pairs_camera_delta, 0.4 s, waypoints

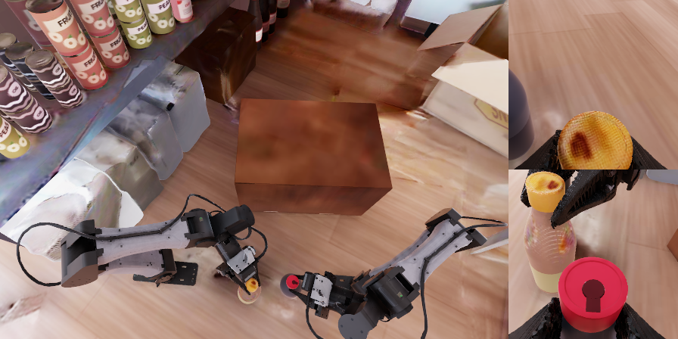R 108 298 726, -82 -8 56, 33 -87 36, 34. L -6 305 731, 52 85 1, -78 48 -41, 33. Camera 975, 1 -48 -88

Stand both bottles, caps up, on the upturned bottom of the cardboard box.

R: position x=+31 y=-142 z=-118 rotation rx=-5.4 ry=-1.7 rz=+8.3 grip=-34 | L: position x=+23 y=-151 z=-107 rotation rx=+5.1 ry=-7.0 rz=-19.4 grip=-33
